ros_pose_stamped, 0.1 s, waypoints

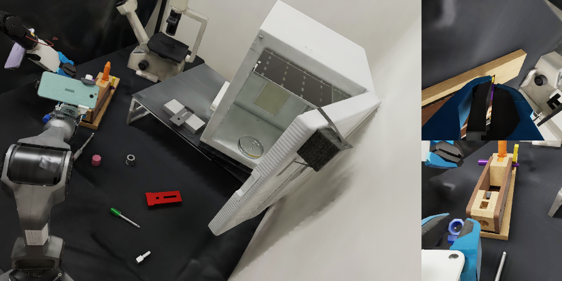R 388 61 121, 68 51 -53, 59 -81 -3, 23. L 541 236 92, 67 -13 -73, 69 46 55, 0. Camera -174 -509 867, 74 13 -66, 47 -80 37
right_pose: {position: {x: 0.3879, y: 0.0613, z: 0.1210}, orientation: {x: -0.835, y: -0.261, z: -0.456, w: 0.163}}
right_gripper: {position: 0.0232}
left_pose: {position: {x: 0.5410, y: 0.2357, z: 0.0921}, orientation: {x: 0.501, y: 0.785, z: 0.136, w: 0.339}}
left_gripper: {position: 0.0000}

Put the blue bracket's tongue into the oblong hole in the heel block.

right_pose: {position: {x: 0.4391, y: 0.0718, z: 0.1572}, orientation: {x: -0.778, y: -0.202, z: -0.573, w: 0.159}}
right_gripper: {position: 0.0064}
left_pose: {position: {x: 0.5413, y: 0.2357, z: 0.0921}, orientation: {x: 0.502, y: 0.784, z: 0.137, w: 0.338}}
